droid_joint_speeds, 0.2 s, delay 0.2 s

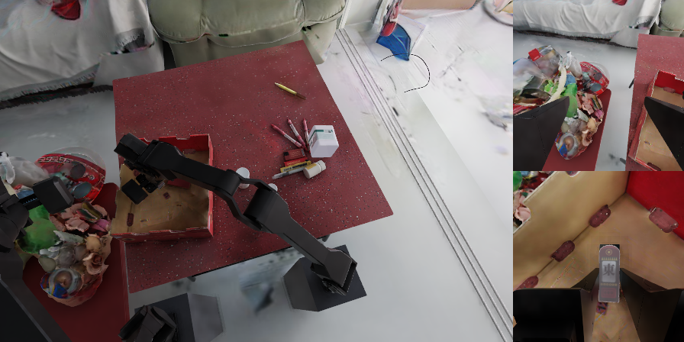R joints 46 139 122 -45 0 13, 403 189 50, 32 33 -89, 56 -82 -11, 19. L joints 32 69 76 -48 10 15, 304 384 286, 72 24 -65, 25 -97 -8, 86. Camera -8 -15 802, 42 -12 -90, -28 -96 -1

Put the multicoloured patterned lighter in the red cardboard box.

[0.00, 0.02, -0.07, 0.08, 0.02, -0.01, 0.58, 0.00, 0.00, 0.00, 0.00, 0.00, 0.00, 0.00]
